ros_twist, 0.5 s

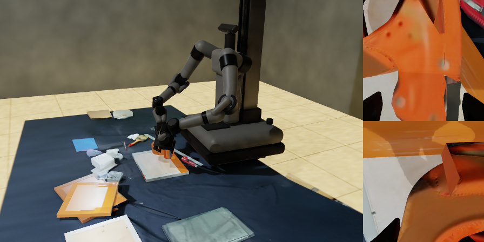R 384 -43 105, 0 -1 -100, 4 100 -1, 38. L 399 95 113, -27 -40 -87, -84 54 1, 65. Camera 871 1637 880, -32 -88 -34, -94 34 0

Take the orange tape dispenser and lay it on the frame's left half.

right_twist: {linear: {x: 0.000, y: 0.000, z: 0.000}, angular: {x: 0.00, y: 0.00, z: 0.00}}
right_gripper: {position: 0.000}
left_twist: {linear: {x: -0.001, y: -0.003, z: -0.005}, angular: {x: 0.00, y: 0.00, z: 0.00}}
left_gripper: {position: 0.066}
